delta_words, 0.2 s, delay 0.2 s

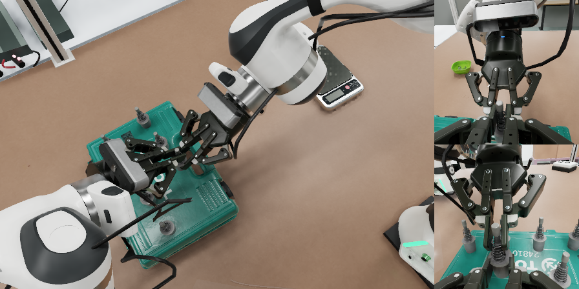R -64 631 267, -71 47 -52, -59 0 81, 26. L -71 592 261, 73 44 53, 59 0 -81, 15. Camera 810, 1 90 43, 100 -1 0

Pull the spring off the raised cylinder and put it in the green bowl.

R right 0 close 26 L up 21 tipaway 0 close 15
